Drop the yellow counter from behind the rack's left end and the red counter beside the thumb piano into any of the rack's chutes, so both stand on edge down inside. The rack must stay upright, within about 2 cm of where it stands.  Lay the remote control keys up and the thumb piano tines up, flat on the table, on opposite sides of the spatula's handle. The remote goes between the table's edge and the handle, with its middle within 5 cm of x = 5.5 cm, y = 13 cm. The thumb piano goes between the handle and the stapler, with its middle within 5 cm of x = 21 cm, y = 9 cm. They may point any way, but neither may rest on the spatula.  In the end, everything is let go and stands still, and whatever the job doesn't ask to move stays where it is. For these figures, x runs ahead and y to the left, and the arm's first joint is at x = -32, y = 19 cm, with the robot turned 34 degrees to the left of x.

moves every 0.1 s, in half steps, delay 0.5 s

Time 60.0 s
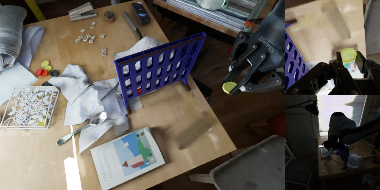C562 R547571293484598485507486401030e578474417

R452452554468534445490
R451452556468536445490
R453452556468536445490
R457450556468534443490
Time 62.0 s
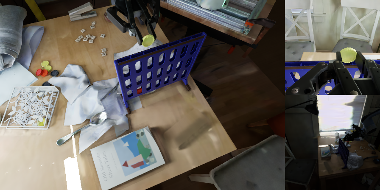C562 R503563320535536414407502463030e558471437

R508474497490500501490
R508474497490500501490
R508478499492500501490
R508482501494500501490
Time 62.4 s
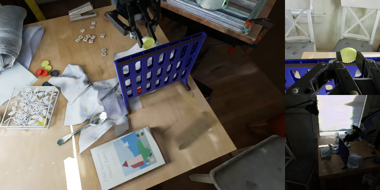C562 R504565320535535413407502463030e557472436

R506488503
R505490505
R503494505
R504496503
hold
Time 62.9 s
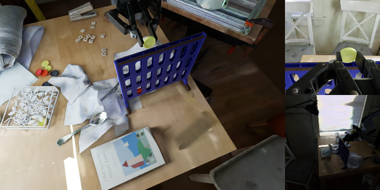C562 R504564319535532412407501463030e557472436

hold
hold
hold
hold
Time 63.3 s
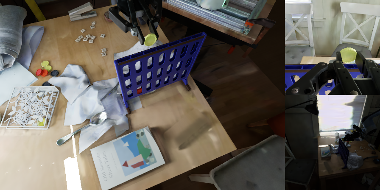C562 R505562320535531412407500463030e558471437

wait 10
R496510499
R496516497
R494524497
R494528497
R494528497
R494526497
R495520495
R495514495
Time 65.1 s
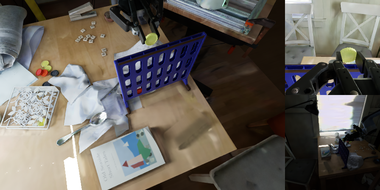C562 R505562320535531412407500463030e558471437

R495510493
R495508493
R495510493
R495510493
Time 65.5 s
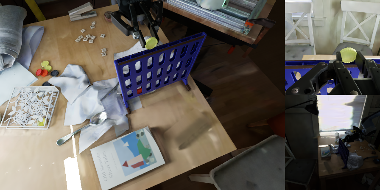C562 R505566320535531412407501463030e557472436

R495510491
R495512491
R497512492
R497512492
R497512492
R497512492
R497512492
R497512492
R497512493
R497512495
R499504496
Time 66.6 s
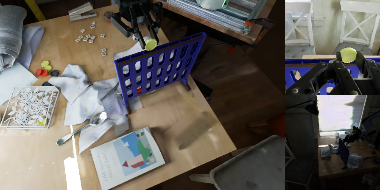C562 R505566320535531412407501463030e556472436

R498502498
hold
hold
hold
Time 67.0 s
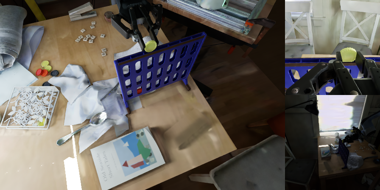C562 R505567320535531412407500463030e556473436

hold
hold
R500502502502500500519
R500502502502500500519
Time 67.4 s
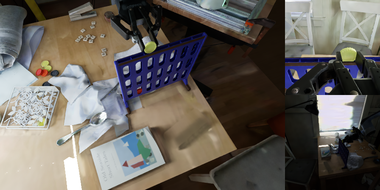C562 R505567319535531411407500463030e555473435

R500498502502500500519
R504494501500498500512
R506458501
R506424501
R506386503
R507354507
